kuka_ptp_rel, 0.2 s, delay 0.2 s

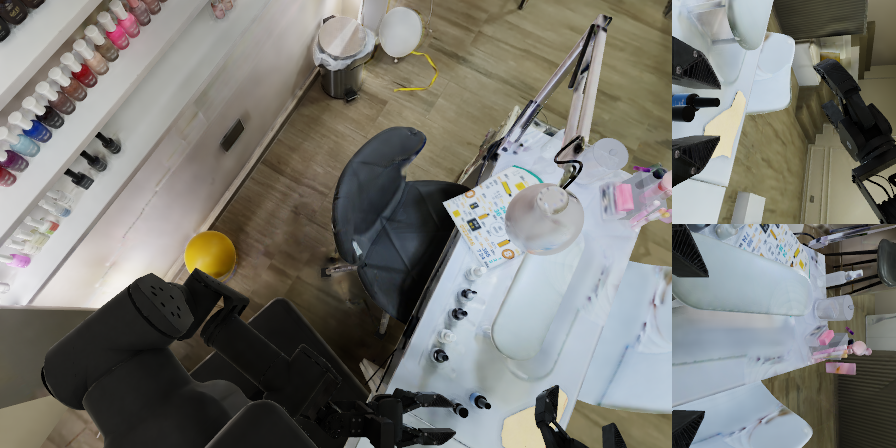R joints 3 -19 -20 -140 -3 77 37, 485 -331 210, 80 22 -56, 27 -96 0, 108. L joints -5 18 -75 -115 12 19 34, 274 -216 140, 72 -67 -20, -68 -73 -1, 45. Camera 223 78 977, 15 19 -97, 77 -64 0

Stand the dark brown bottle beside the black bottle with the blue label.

L: PTP_REL {A1 -0.13, A2 -0.12, A3 -0.08, A4 0.09, A5 -0.16, A6 -0.15, A7 -0.05}
L: GRIP(45.9)
